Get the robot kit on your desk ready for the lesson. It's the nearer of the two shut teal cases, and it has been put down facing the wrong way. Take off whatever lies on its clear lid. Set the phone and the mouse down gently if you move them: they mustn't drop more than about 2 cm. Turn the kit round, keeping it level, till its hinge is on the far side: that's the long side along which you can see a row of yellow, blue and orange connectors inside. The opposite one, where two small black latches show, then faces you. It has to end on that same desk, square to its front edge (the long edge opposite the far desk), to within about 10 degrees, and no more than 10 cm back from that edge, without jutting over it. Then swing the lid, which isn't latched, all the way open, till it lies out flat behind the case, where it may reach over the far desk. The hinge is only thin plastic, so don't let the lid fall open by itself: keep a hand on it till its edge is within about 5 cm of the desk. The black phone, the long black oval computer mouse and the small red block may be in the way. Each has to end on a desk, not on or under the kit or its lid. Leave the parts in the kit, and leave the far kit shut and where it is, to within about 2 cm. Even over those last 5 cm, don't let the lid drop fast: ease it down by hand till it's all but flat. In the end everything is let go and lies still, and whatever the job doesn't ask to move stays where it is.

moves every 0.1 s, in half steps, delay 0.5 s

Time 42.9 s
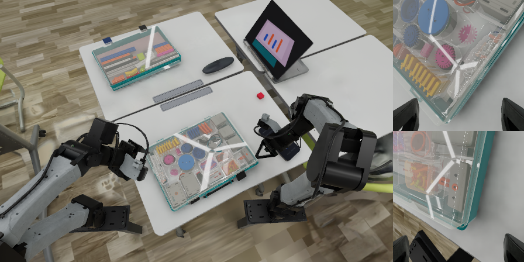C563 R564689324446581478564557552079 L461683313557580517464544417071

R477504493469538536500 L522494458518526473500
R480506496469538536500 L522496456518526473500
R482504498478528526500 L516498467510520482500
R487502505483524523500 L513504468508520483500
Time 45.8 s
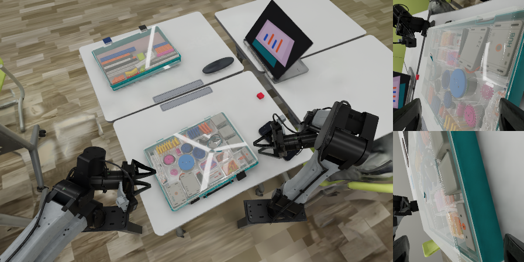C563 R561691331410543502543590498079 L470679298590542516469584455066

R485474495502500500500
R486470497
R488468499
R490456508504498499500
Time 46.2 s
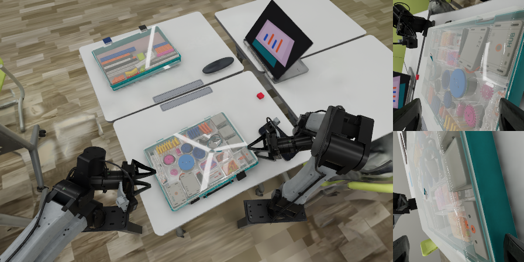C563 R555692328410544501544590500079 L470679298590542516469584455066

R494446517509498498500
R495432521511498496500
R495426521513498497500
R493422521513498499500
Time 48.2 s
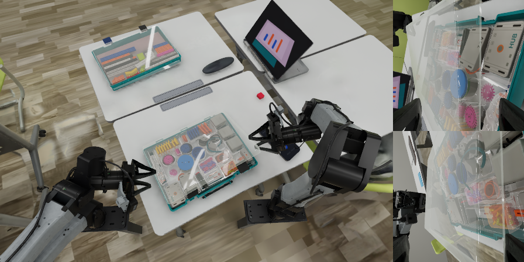C563 R552673328410544500544590496079 L470679298590542516469584455066

hold
L519510508500498502500
L537520517
L549538517492494506500
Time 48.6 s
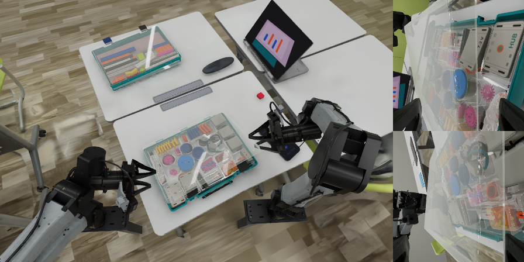C563 R552672329410544501544590497079 L470679298590542516469584455066

L551548518486488507500
R516496510500508500500 L529510525481482502495
R533494518498516500500 L505470534478476497495
R537494519498518500500 L498442534483480492495
R553494526494524501500 L497420538487478483495
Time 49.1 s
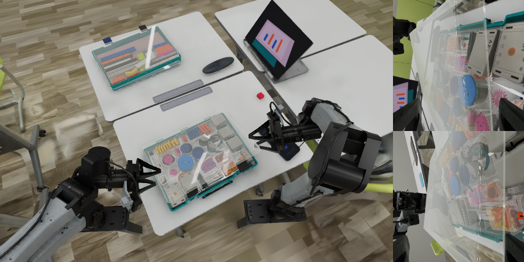C563 R552672329410544501544590498079 L475679299591539514469587461066

R567494531491528502500 L494414538486476478495
R556500525489522502500 L497420532492480480495
R538510513489514502500 L492418535487478477495
R524514503487508501500 L487414538481476473495
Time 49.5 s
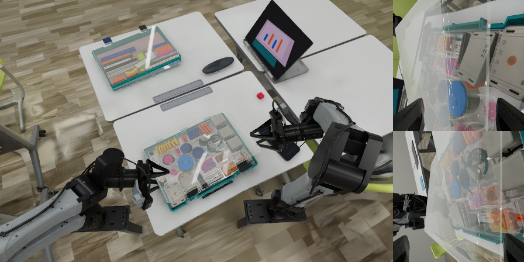C563 R553671330410544504543590498079 L480684300589543514468582453062

R524516503489508502500 L482406545476472468495
R526516504487506501500 L480404545475472468495
R526516504487506501500 L476408544473472465495
R525516506489506502500 L475406546475474464495
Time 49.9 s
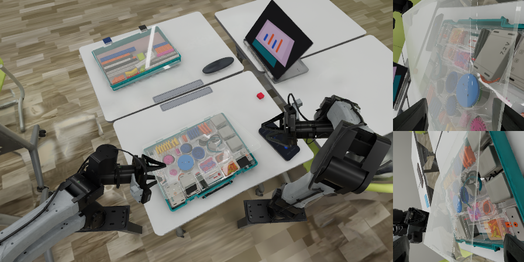C563 R562668336411543518542590493079 L478678303590539520478578442055

R526518504489506502500 L472414549472474463495
R526518504489506502500 L472424551467476464495
R526516504490506500500 L472430551466478468495
R524512503492506500500 L474436553463478471495
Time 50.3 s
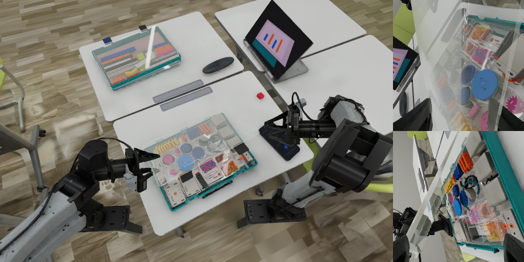C563 R565668338412542521542591491079 L475671309590533527495572431049

R520510502492504498500 L471440555462476477495
R516512502492504498500 L468444558461474481495
R513512499492502500500 L466448560460476485495
R513514497490502500500 L465454562460476485495
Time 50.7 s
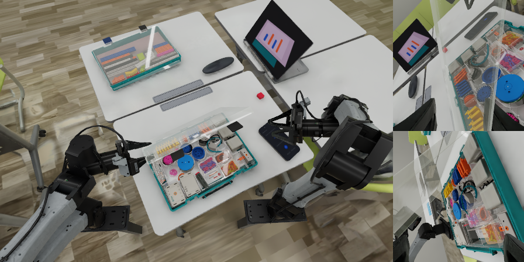C563 R568668340413542524541591490079 L470662318589521539520559422041

R511516496490502500500 L465460566462480485500
R510516494489502502500 L462464567462482485500
R510518494489502502500 L462468569460486485500
R510518494489502502500 L462472567462486485500
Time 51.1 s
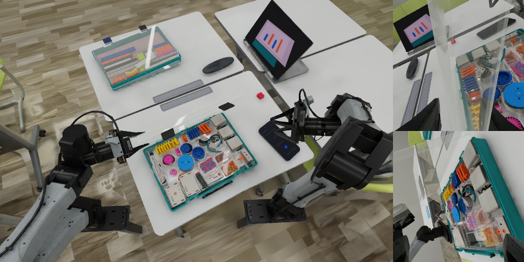C563 R570667341413543526542590491079 L465658326586523546536536414034

R508516494489500502500 L462478567465486484500
R504512493492500500500 L462482567465486484500
R501508494 L462488567463486481500
R501506496 L462492567465484482500
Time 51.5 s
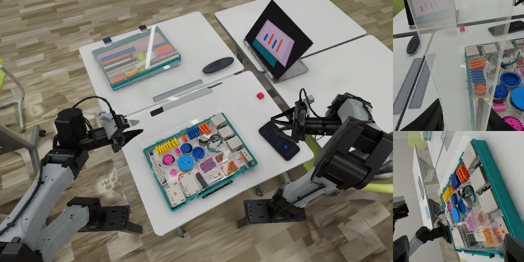C563 R570666341414543527542590491079 L459657337582531549548511413030

R499504496 L462498567465484484500
R498502498 L460504567463482483500
L462508567465480484500
L462512567464478486500
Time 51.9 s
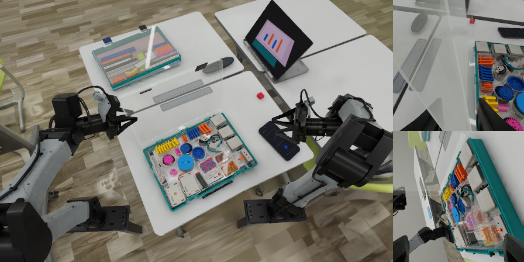C563 R571668341413543526541590488079 L453659347580538547555486418030

L467514564464478486505
L467516564464476486505
L469518563465476484506
L472516561468476480500
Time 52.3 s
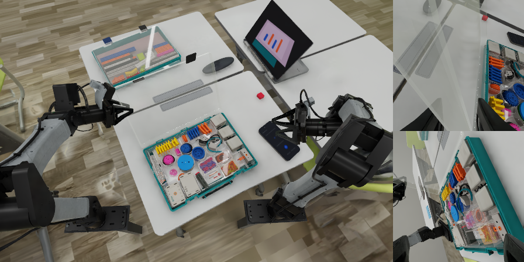C563 R571668341414544525542590487079 L447664357578543546561464430030

L477518556468476478505
L482520553468476476500
L485520550468476476505
L487520546469476474500
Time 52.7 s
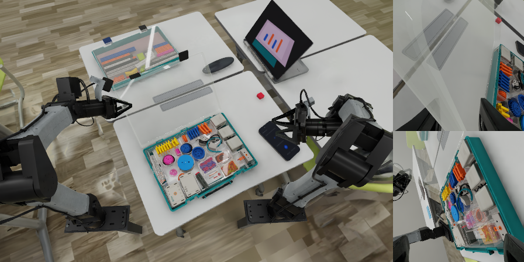C563 R571668341414544525542590486079 L443671366576548544565445447035

L489520539469478474500
L491522533468480476500
L493526523470482477500
L495530515472482479500
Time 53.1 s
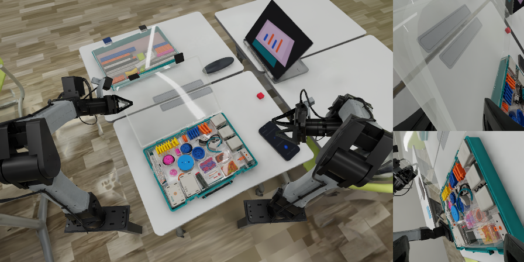C563 R571668341414544525541590486079 L441679372576549543564430467041

L496530507472484479500
L498534498473488482500
L499526494479492485500
L500526492481492485500
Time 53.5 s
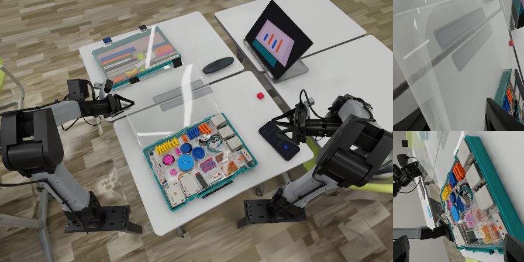C563 R571668341414544525541590486079 L440687376576550542559420489044

L499520494483492486500
L499516494487494487500
L499516496486494489500
L498514498486494489500
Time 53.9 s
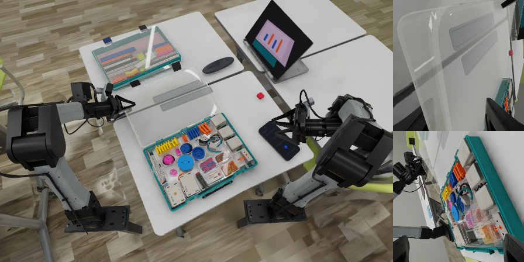C563 R571668341414544525541590486079 L440692378576549542554416502044

L498512498488496489500
L498514498488494489500
L498514498489494487500
L498510498490496490500
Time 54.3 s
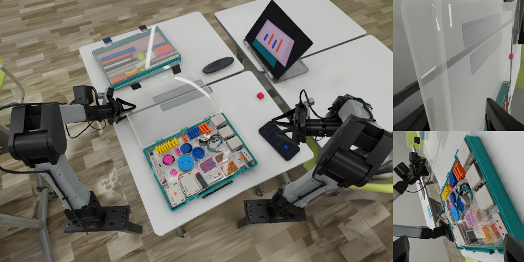C563 R571668341414544525541590486079 L440697377576550541549414512044

L499506496490496490500
L501502496492496490500
L498502498494496490500
L498500498494498490500
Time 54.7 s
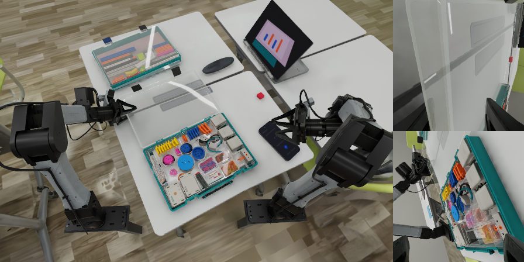C563 R571668341414544525541590486079 L440699377577550541546413518044

L498500498495498493500
L500498498497500493500
L500498498497500493500
L500498498499500494500
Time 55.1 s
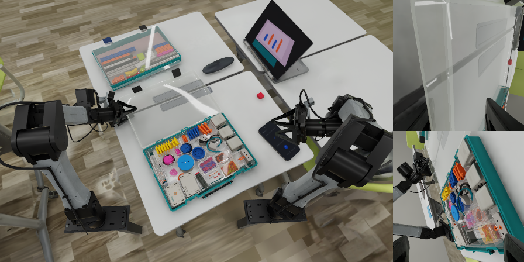C563 R571668341414544525541590486079 L440700376576549541544413522044

L500496498
L500496498
hold
hold
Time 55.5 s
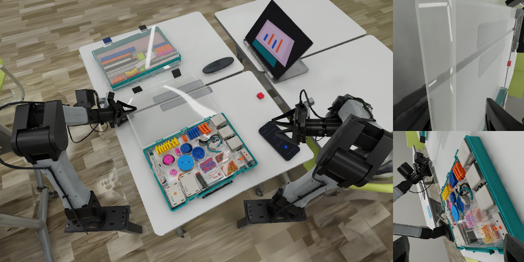C563 R571668341414544525541590486079 L440701376577549541543413524044

hold
L497494495500502498500
L492490492499504496500
L486490491
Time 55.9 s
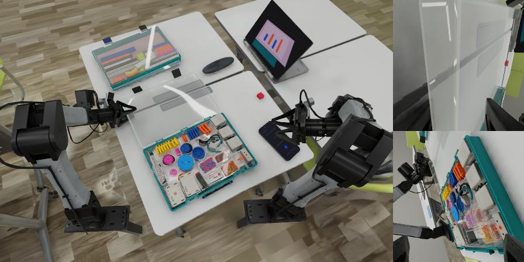C563 R571668341414544525541590486079 L440701376578548541541412525044

L482486496506504501500
L481484504509502504500
L478482505511502505500
L476482507513500507500
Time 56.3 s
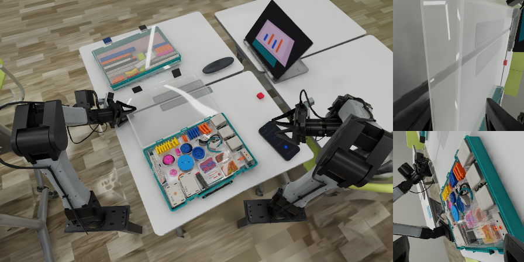C563 R571668341414544525541590486079 L440700376578547541540412525044

L473482510512500509500
L469476511514500509500
L462466514518500512500
L453442518522500513500
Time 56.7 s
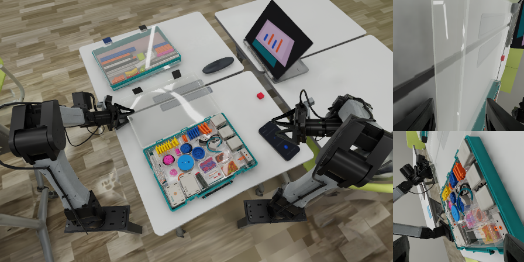C563 R571668341414543525541590486079 L438700372581545538537411528044

L446420523527500516500
L442394520529502517500
L446382512529502517500
L455398498521504515500
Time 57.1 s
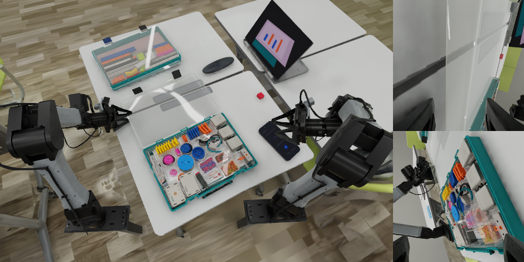C563 R571668341414543525541590486079 L436701371581545538535411529044

L466418486513504513500
L477446493513504513500
L482464506517502516500
L485470513517502514500
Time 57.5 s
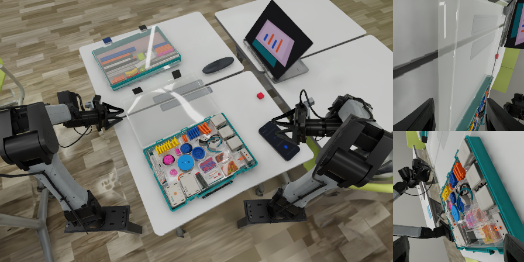C563 R571668341414543525541590486079 L430694369581545538535411530044

L487472511513502513500
L487472511513502513500
L487472513513500513500
L487478511511500513500
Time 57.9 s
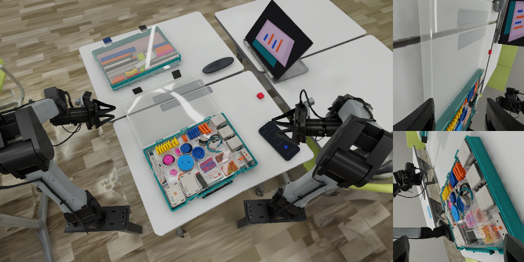C563 R571668341414543525541590486079 L426684366581545537534411531044

L490490506506500510500
L493500503
L498504500
hold
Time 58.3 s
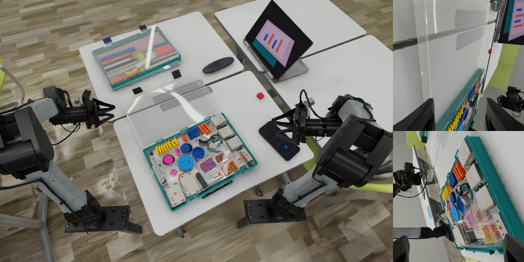C563 R571668341414543525541590486079 L425682366581545538536411528044

hold
hold
hold
hold
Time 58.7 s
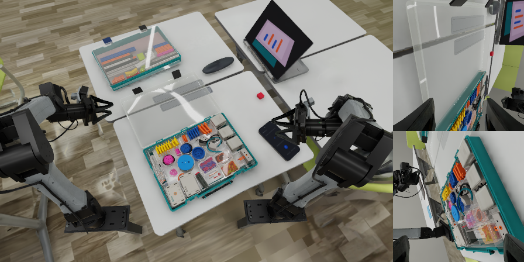C563 R571668341414543525541590486079 L424680367579546540540411523044

hold
hold
hold
hold
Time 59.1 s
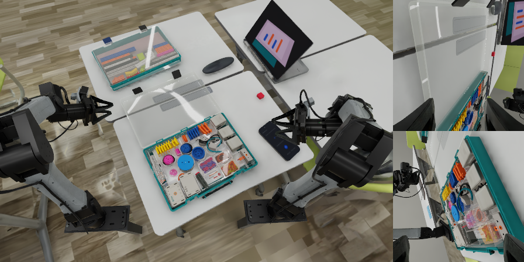C563 R571668341414543525541590486079 L424680367579547540541412524044

hold
hold
hold
hold
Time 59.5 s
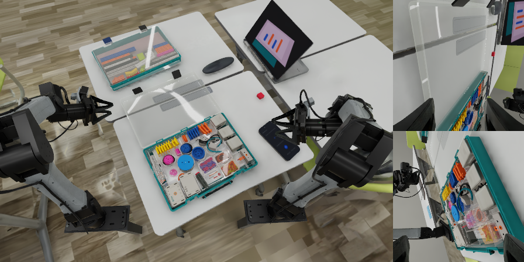C563 R571668341414543525541590486079 L424680367579547540541412524044

hold
hold
hold
hold
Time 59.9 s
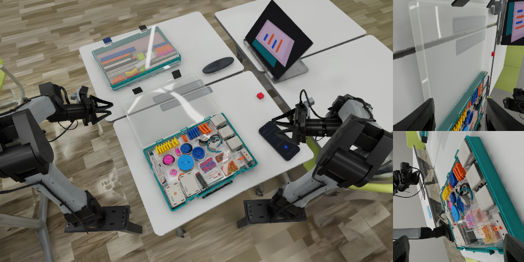C563 R571668341414543525541590486079 L424680367579547540541412524044

done
